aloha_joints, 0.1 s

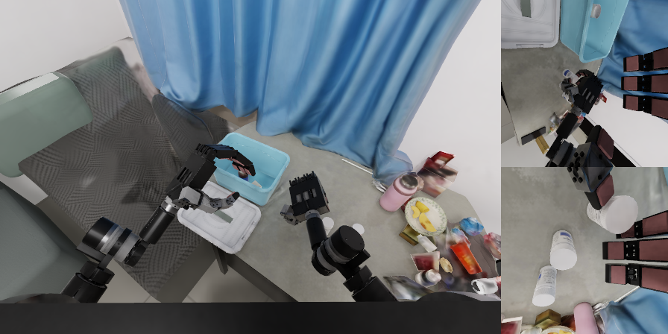R joints 112 -93 -124 -72 -56 36 38, 556 -219 90, 40 46 -79, 68 -73 -8, 34, tips -26 92 159, -25 144 171, -39 142 127, -37 162 102. L joints 69 81 118 84 16 19 109, 477 28 362, -20 -92 33, -92 29 26, 70, tips -25 -97 158, -15 -171 181, -23 -191 154, -22 -209 125. Torso joints 10. Base. Camera 114 1 917, 62 -1 -79, -1 -100 1
[1.206, 1.418, 2.056, 1.467, 0.284, 0.324, 1.898, 0.57, -0.025, -0.097, 0.158, -0.015, -0.171, 0.181, -0.023, -0.191, 0.154, -0.022, -0.209, 0.125, 1.958, -1.623, -2.170, -1.261, -0.985, 0.631, 0.661, 0.29, -0.026, 0.092, 0.159, -0.025, 0.144, 0.171, -0.039, 0.142, 0.127, -0.037, 0.162, 0.102, 0.010, 0.000, 0.000, 0.000]

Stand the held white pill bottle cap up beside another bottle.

[1.206, 1.418, 2.056, 1.468, 0.284, 0.324, 1.898, 0.56, -0.024, -0.097, 0.159, -0.016, -0.171, 0.180, -0.022, -0.192, 0.155, -0.022, -0.208, 0.125, 1.967, -1.627, -2.192, -1.202, -1.046, 0.621, 0.759, 0.27, -0.026, 0.092, 0.159, -0.025, 0.144, 0.171, -0.039, 0.142, 0.127, -0.037, 0.162, 0.102, 0.010, 0.000, 0.000, 0.000]
